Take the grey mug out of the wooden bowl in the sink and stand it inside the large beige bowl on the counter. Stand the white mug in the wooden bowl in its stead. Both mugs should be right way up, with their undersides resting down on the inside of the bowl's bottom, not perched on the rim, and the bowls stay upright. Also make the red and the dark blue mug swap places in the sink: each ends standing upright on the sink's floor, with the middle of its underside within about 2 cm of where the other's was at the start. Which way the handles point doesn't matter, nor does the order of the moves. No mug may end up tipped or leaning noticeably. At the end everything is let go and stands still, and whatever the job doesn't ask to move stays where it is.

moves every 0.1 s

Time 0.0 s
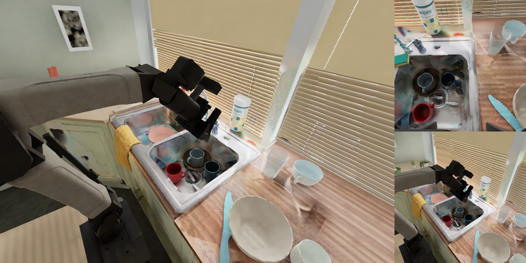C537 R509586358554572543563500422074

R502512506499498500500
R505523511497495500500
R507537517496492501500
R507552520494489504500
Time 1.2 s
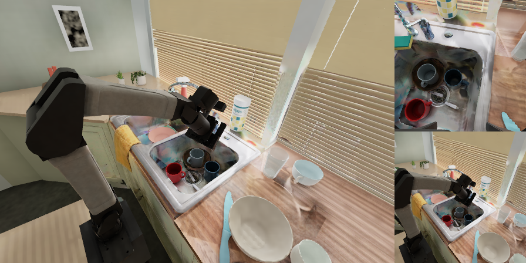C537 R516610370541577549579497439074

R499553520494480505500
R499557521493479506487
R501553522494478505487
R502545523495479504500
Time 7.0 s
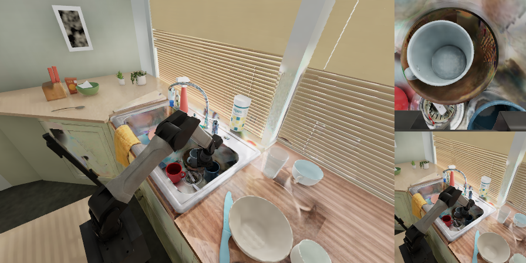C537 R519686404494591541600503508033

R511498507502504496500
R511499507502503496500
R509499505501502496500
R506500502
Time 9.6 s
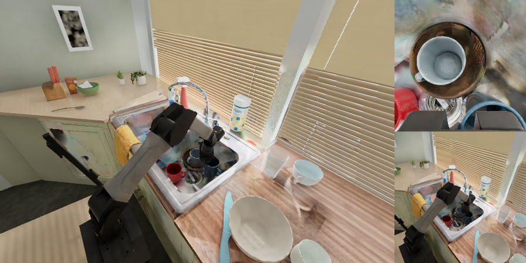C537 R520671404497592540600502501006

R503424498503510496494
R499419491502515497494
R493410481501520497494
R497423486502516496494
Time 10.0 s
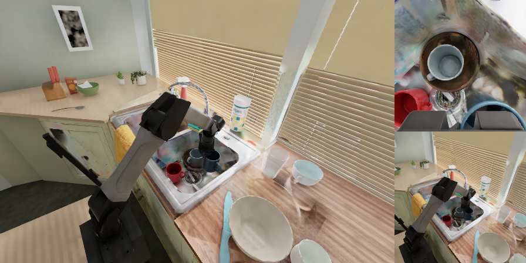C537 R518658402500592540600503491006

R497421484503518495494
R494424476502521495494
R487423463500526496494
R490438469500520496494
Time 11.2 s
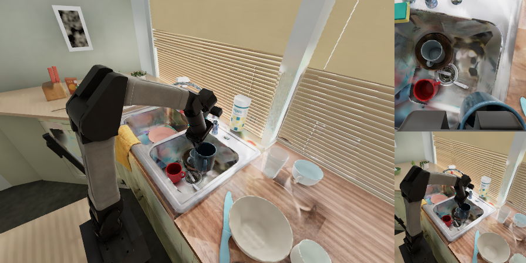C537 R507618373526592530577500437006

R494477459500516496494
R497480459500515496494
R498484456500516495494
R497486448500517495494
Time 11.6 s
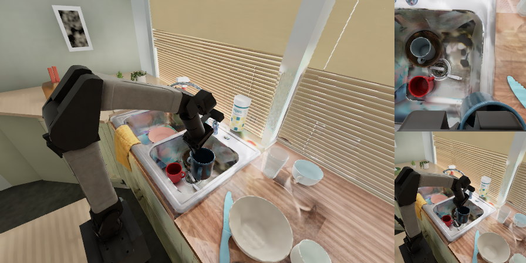C537 R506615361529592526567499426006

R498486456500514495494
R502490458500513495494
R505495458500513495494
R506501451500514495494
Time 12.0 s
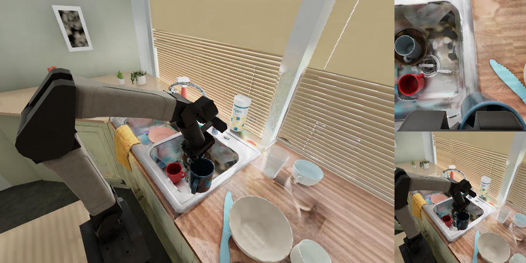C537 R506616348532593520557498418006

R506498462501511494494
R513501469501509493494
R521504473502508492494
R525509473502507491494
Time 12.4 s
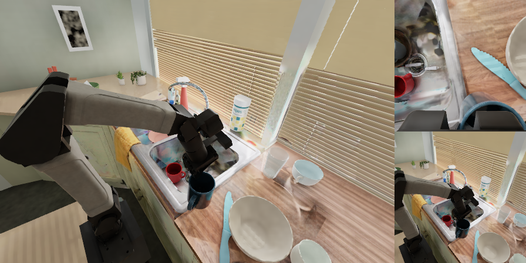C537 R507619339532594515547498412006

R523520478502505491494
R519527490502502492494
R514522499501499493494
R513520502502498493494
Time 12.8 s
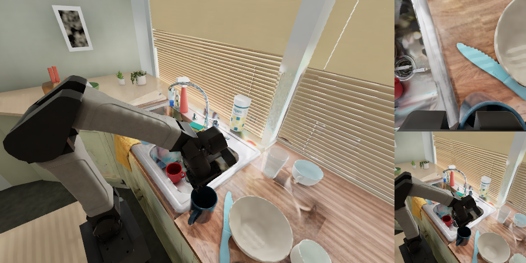C537 R510629332533594512540497408006

R514516504502498491494
R513511503503498491494
R511511503502498492494
R510510502502498493494
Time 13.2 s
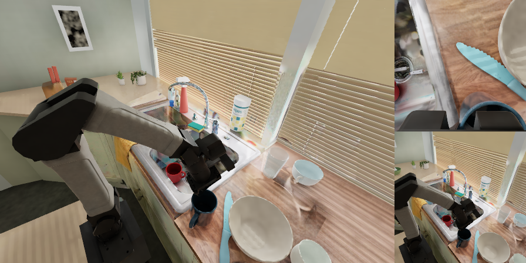C537 R510635332534593512540497408006

R511509503502498493494
R509507502502498493494
R509505502501498493494
R508504502501498493494
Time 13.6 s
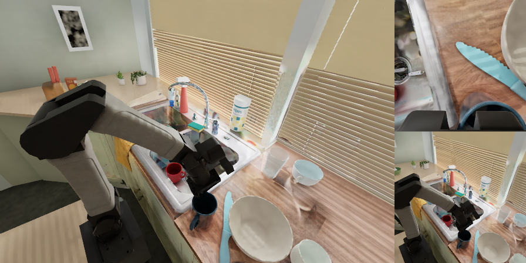C537 R511638333535593513540497408006

R508505502501498494494
R508505500501498494494
R507506500501498494494
R506504500501498495494
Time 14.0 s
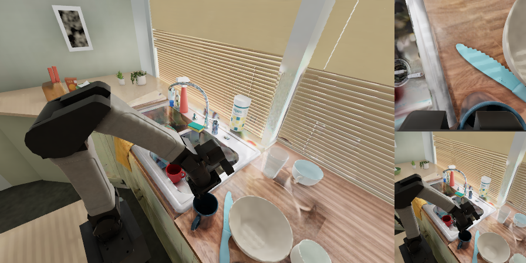C537 R512640333537592514540497409007

R504503500501498496493
R503503499500498496493
R502503499500498497493
R502503499500498497493
R502503499500498497493
R502503499500498497493
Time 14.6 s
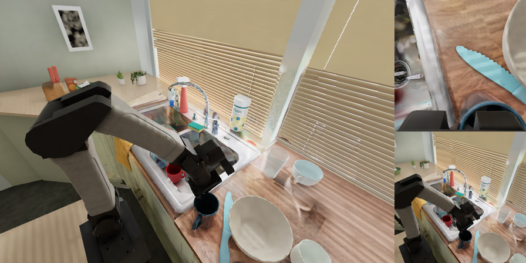C537 R513640333538591514541497409007

R501503499500498497493
R500503499
R499503498
R499503498
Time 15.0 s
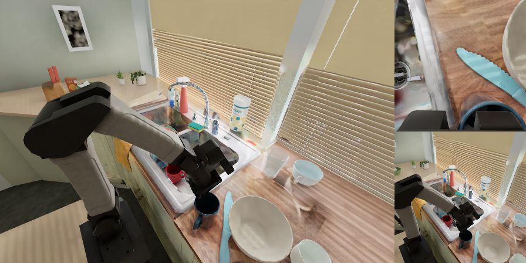C537 R513640333540591515541497409007

R498503498
R498503498
R498503498
R498503498
R498502498
R498501499
R498501499499500500521
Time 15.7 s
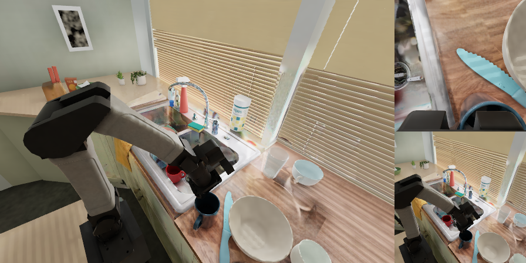C537 R514640334540590515542497409007

R498501499499500500521
R498501498499500500520
R498500497
R497500497
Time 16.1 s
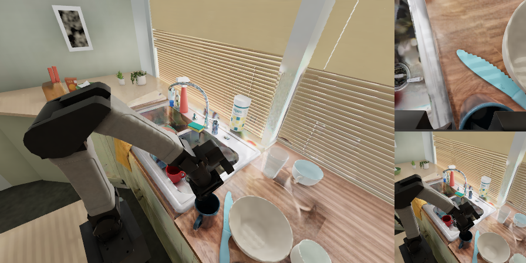C537 R514640334541590515542496409028

R497500497
R497487498
R498474498
R493453498
R491432500
R485439513501499499500
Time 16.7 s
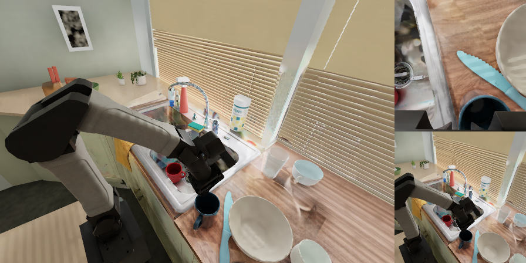C537 R513629334542590515542496410028

R474460524500498501500
R462485530498498506500
R467496519498501507500
R473497518499503505500
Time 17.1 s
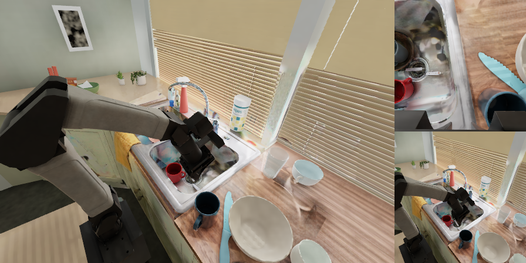C537 R505624344539590518550496413028

R477498522500503502500
R474500529500502502500
R478501523
R480505521499503503500
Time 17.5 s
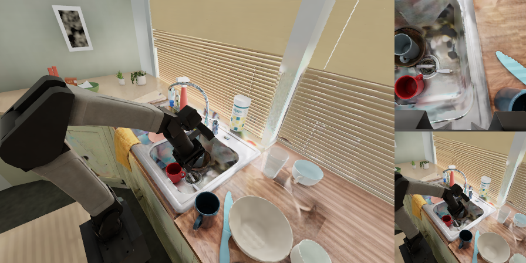C537 R498625352538590520553496415028

R481509524499503502500
R478511530499501502500
R483506526
R487505528502502500500
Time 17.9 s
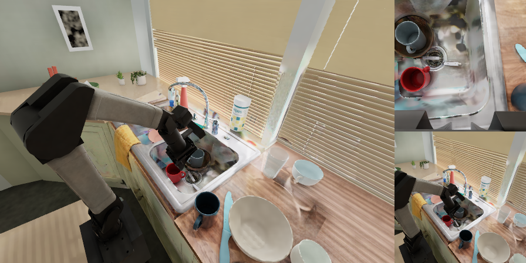C537 R490630359534593517557494418028

R489505533503502499500
R486508540503500499500
R491502536505501499500
R494500539506501498500
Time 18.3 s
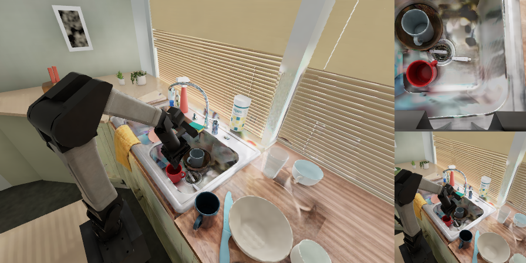C537 R483635366531594515560493420028

R494501543507501497500
R490505549506500498500
R491502541506500498500
R492503540506501498500
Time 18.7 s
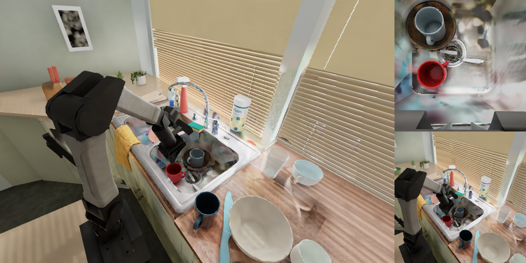C537 R479640375530594517564493423028

R493504542506501498500
R490509548506500499500
R491505541506500499500
R491506540506500499500
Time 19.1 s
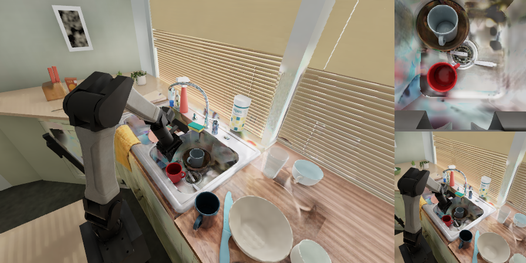C537 R474645383529594517566493426028

R492508542506501499500
R489513549506499500500
R491508540506500500500
R492510539506500500500
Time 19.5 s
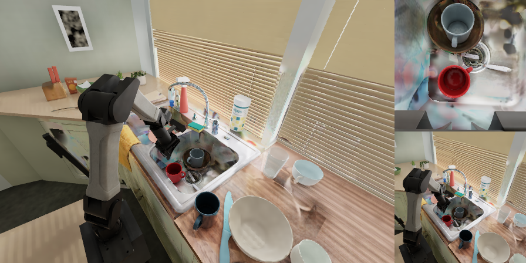C537 R471651392529594518569493428028

R494511539505501500500
R493514542505500500500
R493514537505500500500
R496511531505501500500
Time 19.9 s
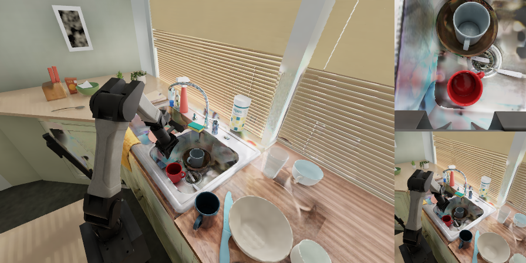C537 R468658399528594519571493430028

R499508528505502500500
R500506526505502500500
R499502523506502500500
R499501521505502500500
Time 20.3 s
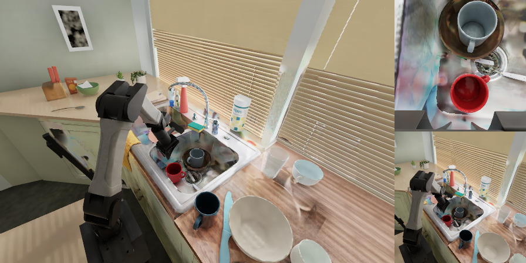C537 R468662402528594519571493430028

R500501520505502500500
R500503520505501500500
R500503519505501500500
R501503519504501500500
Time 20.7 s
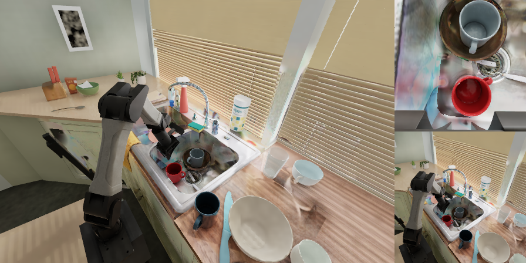C537 R469664403528594520571494430028

R501500519504501500500
R500497518505501500500
R500495516505501500500
R500495515504501500500
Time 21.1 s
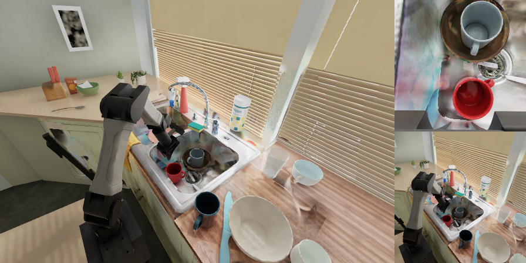C537 R469665405528594520571494430028

R499495514504501500500
R499495513504501500500
R499496511503501500500
R499498508
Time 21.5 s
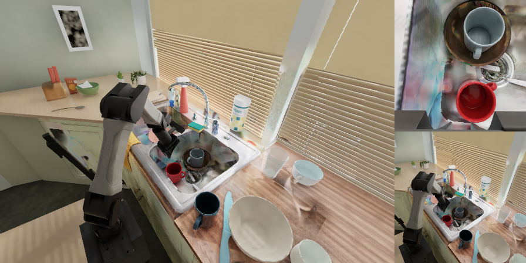C537 R469664407528593523571496430028

R499500504
hold
R499502498
R499501498
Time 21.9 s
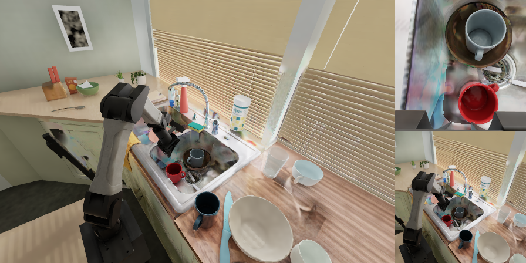C537 R469664408528593523571496429028

hold
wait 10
R502511502
R503521505
R504532507
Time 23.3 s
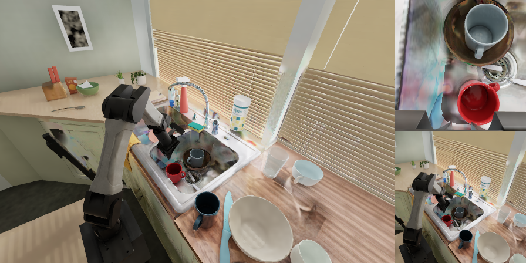C537 R468668407528594521571495429028

R505535511
R506528515504500499500
R507522518506500499500
R507517520507500499500
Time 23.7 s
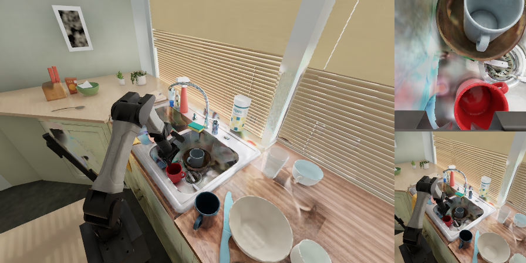C537 R468680406527595518571493430028

R508515520507500499500
R507509517506500499500
R506508515505500499500
R505507514504500499500
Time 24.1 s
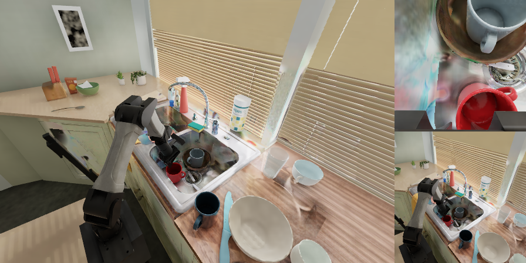C537 R469685408527594520571494429028

R506508514504500499500
R506507511504500499500
R506506510504500500500
R505505510504500500500
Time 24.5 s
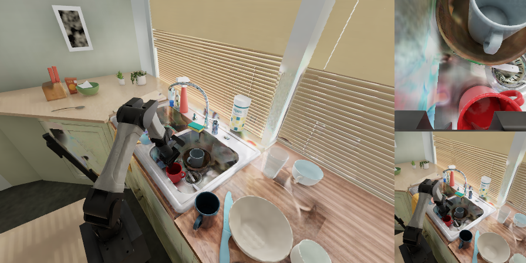C537 R469688409527594520571495429028

R505506510503500500500
R504507510503500500500
R504504510503500500500
R504501510504500499500
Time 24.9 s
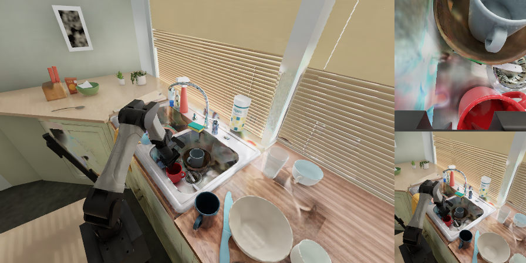C537 R469691408527594520571494429028

R505498510504500499500
R505497510504500500500
R505498508
R504498507
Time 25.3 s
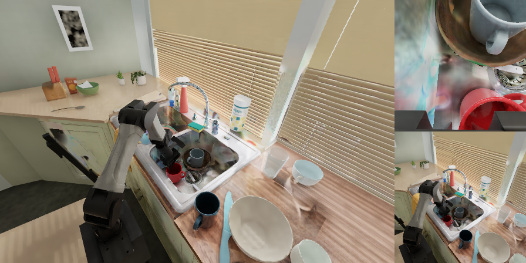C537 R469691409528594521571495429028

R503498507
R503498506
R502499504
R502500502
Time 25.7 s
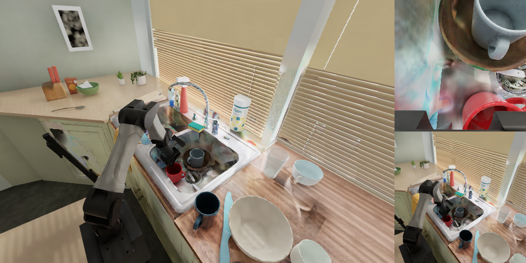C537 R469690411528593524570497429028

hold
hold
R499501498
R498500499
R498500499
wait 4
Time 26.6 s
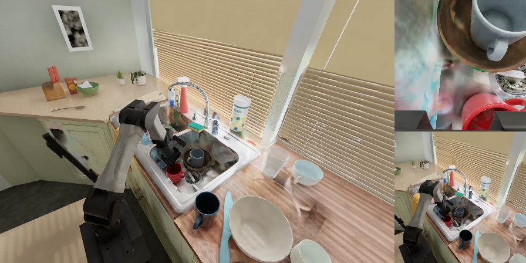C537 R470691411528593524570497429028

R499500499499499500472
R499500499499499500472
R499500499499500500485
R500500499499500500493
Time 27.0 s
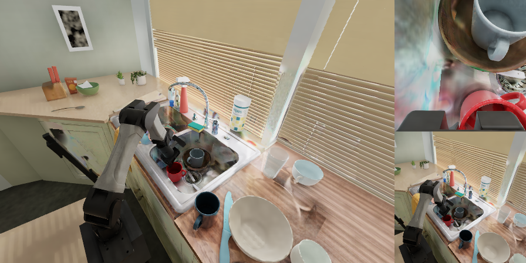C537 R470691411528593524571497429007

R500500499499500499493
R500500499499500499493
R500491499
R501483498
R501466498
R501449498
R511433492500496500493
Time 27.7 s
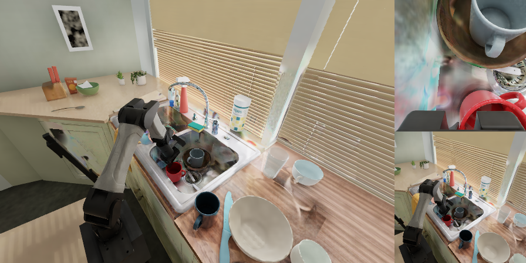C537 R469689410527594521571495430007

R522422489502491499493
R534431487503486498493
R543447484502483497493
R541464482501482497493
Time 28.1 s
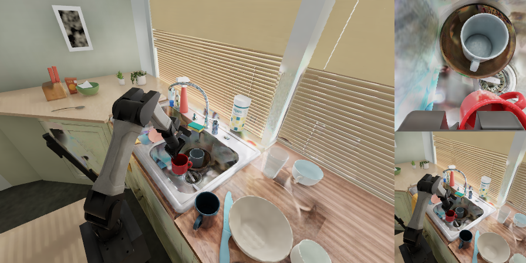C537 R480670408524593526578497438007

R537474481499478498493
R536475485499476498493
R530473494501478498493
R535471501503477497493
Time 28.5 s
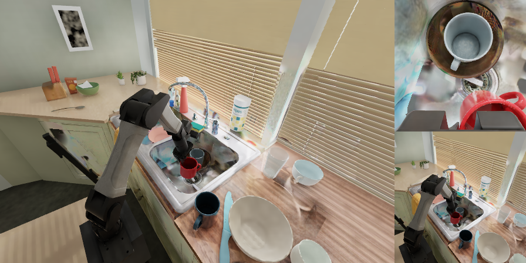C537 R490670400517595525588496453007

R541469508505476497493
R537470512506479496493
R542477511506479496493
R541486506503478497493
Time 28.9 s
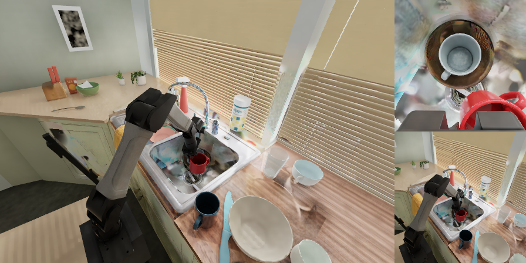C537 R502664402513594532595497470007

R532493503501480498493
R534501501500480498493
R532504500500481499493
R528503503500482499493
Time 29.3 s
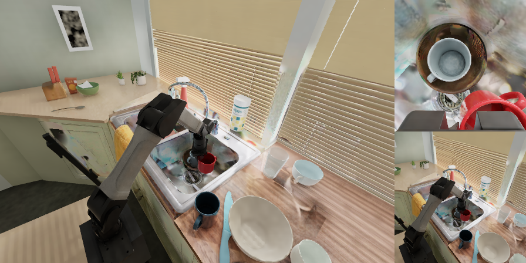C537 R513667403507594534599497487007

R525503504501485498493
R520502504501488498493
R516502506502490498493
R514502506502492498493
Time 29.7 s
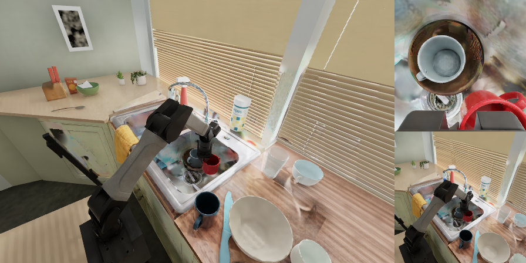C537 R518671403503594534600497498007

R512499504502494498493
R511497504502495498493
R511497505503496498493
R510497506503497498493
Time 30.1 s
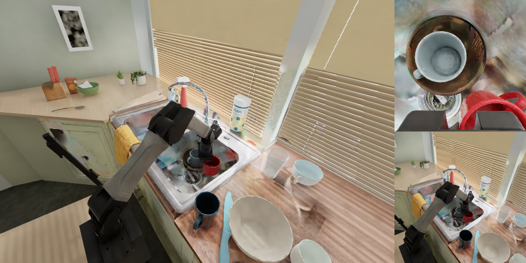C537 R519674403501594534600498502007

R510499505503497498493
R510499505503497498493
R510496506503498497493
R510493506503499497493
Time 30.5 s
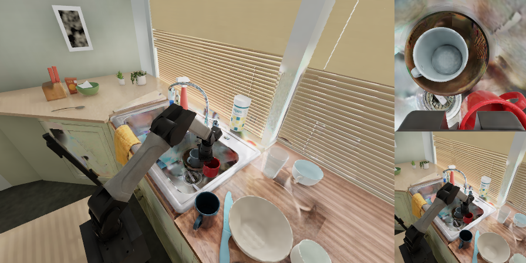C537 R519676403500594533600499504007

R510490507503499497493
R511489507504500497493
R510489507504500497493
R509490506503500497493
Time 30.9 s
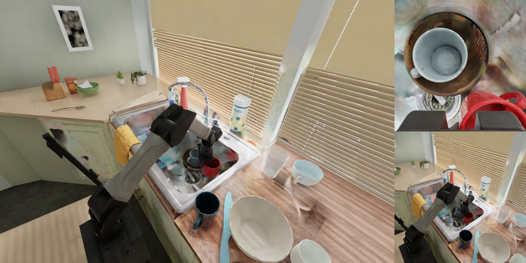C537 R520676403500594533600499505007

R509490506503500497493
R508490506503500497493
R507491506503500498493
R505492505502500498493
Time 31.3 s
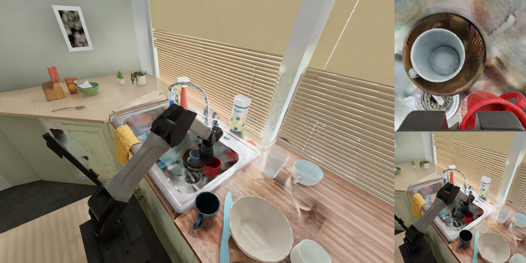C537 R521676403500594534600498505007

R504493505502500498493
R503493505
R502494504
R502494504
R502494504
R502495504
R502495503
R502495503
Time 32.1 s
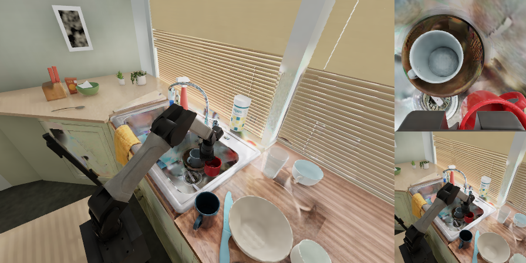C537 R521675404501594535600497505007

R502495503
R501495502
R501495502
R501496501
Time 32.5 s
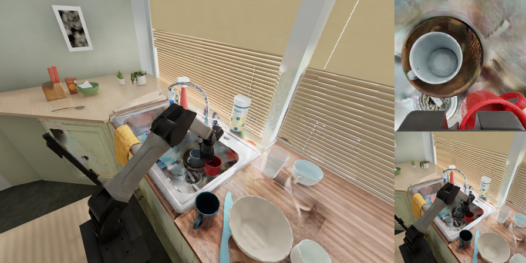C537 R522675404501594535600497505007

R501498500
hold
R499502499
R499502499
R499502498
R499513497
R498524497
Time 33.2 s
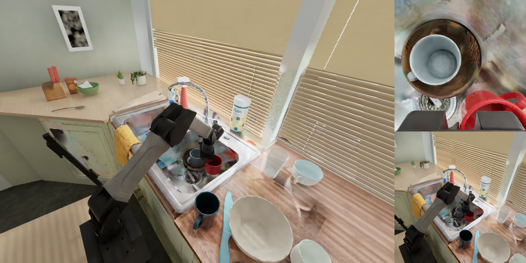C537 R522674405502593536600496505007

R497531496
R495539494
R492547490497500503493
R489553487495500504493
